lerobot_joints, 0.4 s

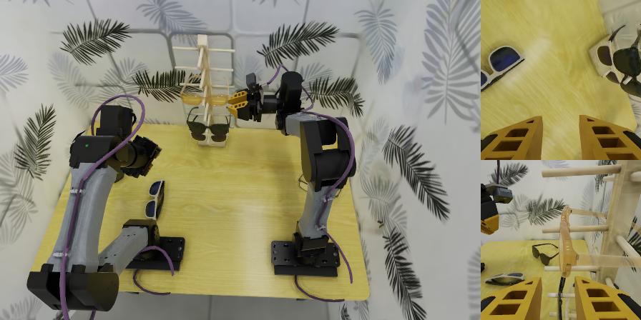R joints 10 107 62 43 -83 0, 375 0 245, -4 100 0, 100 4 -3, 22. L joints 0 50 60 -71 7 -60, 195 211 220, 47 -12 -88, 74 -49 46, 25. Camera -195 -49 871, 52 2 -86, 4 -100 0
{"right_j1.pos": 9.6, "right_j2.pos": 107.4, "right_j3.pos": 62.4, "right_j4.pos": 43.1, "right_j5.pos": -82.7, "right_j6.pos": 0.2, "right_grip.pos": 23, "left_j1.pos": 0.4, "left_j2.pos": 50.4, "left_j3.pos": 59.8, "left_j4.pos": -71.4, "left_j5.pos": 7.0, "left_j6.pos": -59.9, "left_grip.pos": 27}

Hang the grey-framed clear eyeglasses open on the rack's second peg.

{"right_j1.pos": 2.9, "right_j2.pos": 97.5, "right_j3.pos": 59.3, "right_j4.pos": 18.9, "right_j5.pos": -78.7, "right_j6.pos": -15.7, "right_grip.pos": 24, "left_j1.pos": -22.4, "left_j2.pos": 58.8, "left_j3.pos": 60.2, "left_j4.pos": -68.6, "left_j5.pos": -0.6, "left_j6.pos": -81.7, "left_grip.pos": 28}
